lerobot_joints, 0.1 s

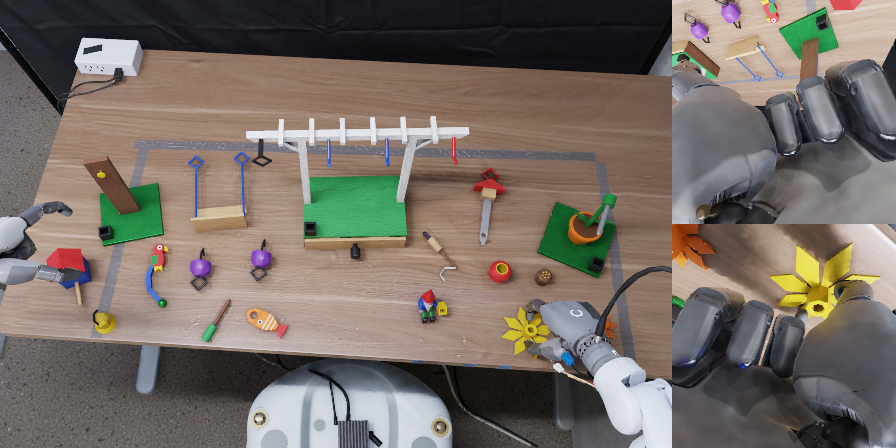R joints -101 -34 23 -119 -48 13 25, 354 -335 17, 3 16 -99, -98 18 0, 38, tips -48 -142 236, -46 -189 236, -20 -146 137, 1 -146 132, 19 -154 122. L joints 118 51 -64 -114 -6 -12 -38, 370 471 279, 16 -51 -85, 93 37 -5, 96, tips -48 118 233, -51 231 232, -8 146 136, 12 148 131, 31 153 121. Camera 26 25 1133, 43 2 -90, 5 -100 0
{"right_j1.pos": -100.7, "right_j2.pos": -34.4, "right_j3.pos": 22.9, "right_j4.pos": -118.7, "right_j5.pos": -47.6, "right_j6.pos": 13.2, "right_j7.pos": 25.5, "right_grip.pos": 41, "right_thumb_x.pos": -48.0, "right_thumb_y.pos": -142.3, "right_thumb_z.pos": 236.1, "right_index_x.pos": -45.7, "right_index_y.pos": -188.8, "right_index_z.pos": 236.5, "right_middle_x.pos": -20.3, "right_middle_y.pos": -145.7, "right_middle_z.pos": 137.1, "right_ring_x.pos": 0.6, "right_ring_y.pos": -146.2, "right_ring_z.pos": 131.6, "right_little_x.pos": 19.5, "right_little_y.pos": -153.7, "right_little_z.pos": 122.0, "left_j1.pos": 117.6, "left_j2.pos": 50.5, "left_j3.pos": -64.2, "left_j4.pos": -113.5, "left_j5.pos": -6.1, "left_j6.pos": -11.9, "left_j7.pos": -38.2, "left_grip.pos": 100, "left_thumb_x.pos": -48.3, "left_thumb_y.pos": 117.7, "left_thumb_z.pos": 233.3, "left_index_x.pos": -50.9, "left_index_y.pos": 230.9, "left_index_z.pos": 231.6, "left_middle_x.pos": -7.9, "left_middle_y.pos": 146.2, "left_middle_z.pos": 136.1, "left_ring_x.pos": 12.4, "left_ring_y.pos": 147.8, "left_ring_z.pos": 130.6, "left_little_x.pos": 31.0, "left_little_y.pos": 153.5, "left_little_z.pos": 120.7}

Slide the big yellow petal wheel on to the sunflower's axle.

{"right_j1.pos": -100.7, "right_j2.pos": -34.4, "right_j3.pos": 22.9, "right_j4.pos": -118.8, "right_j5.pos": -47.6, "right_j6.pos": 13.2, "right_j7.pos": 25.5, "right_grip.pos": 0, "right_thumb_x.pos": -44.1, "right_thumb_y.pos": -151.6, "right_thumb_z.pos": 232.9, "right_index_x.pos": -42.4, "right_index_y.pos": -179.7, "right_index_z.pos": 234.2, "right_middle_x.pos": -20.3, "right_middle_y.pos": -145.7, "right_middle_z.pos": 137.1, "right_ring_x.pos": 0.6, "right_ring_y.pos": -146.2, "right_ring_z.pos": 131.6, "right_little_x.pos": 19.5, "right_little_y.pos": -153.7, "right_little_z.pos": 122.0, "left_j1.pos": 117.6, "left_j2.pos": 50.5, "left_j3.pos": -64.2, "left_j4.pos": -113.5, "left_j5.pos": -6.1, "left_j6.pos": -11.9, "left_j7.pos": -38.2, "left_grip.pos": 100, "left_thumb_x.pos": -48.3, "left_thumb_y.pos": 117.7, "left_thumb_z.pos": 233.3, "left_index_x.pos": -50.9, "left_index_y.pos": 230.9, "left_index_z.pos": 231.6, "left_middle_x.pos": -7.9, "left_middle_y.pos": 146.2, "left_middle_z.pos": 136.1, "left_ring_x.pos": 12.5, "left_ring_y.pos": 147.8, "left_ring_z.pos": 130.6, "left_little_x.pos": 31.0, "left_little_y.pos": 153.5, "left_little_z.pos": 120.7}
